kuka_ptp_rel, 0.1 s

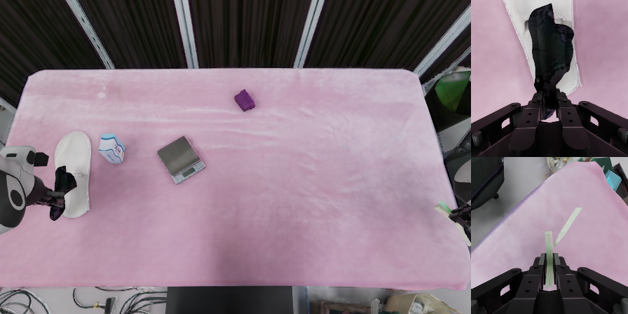R joints 2 9 -40 -137 10 143 37, 399 -556 130, 0 0 -100, -81 59 0, 9. L joints 34 5 -3 -149 0 154 -19, 374 478 80, 0 -1 -100, 10 -100 1, 13. Camera 220 -14 861, 38 2 -93, 7 -100 0

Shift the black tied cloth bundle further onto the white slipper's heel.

R: GRIP(0.0)
L: PTP_REL {A1 0.00, A2 1.54, A3 0.00, A4 0.09, A5 0.19, A6 1.46, A7 -0.15}
L: GRIP(0.0)
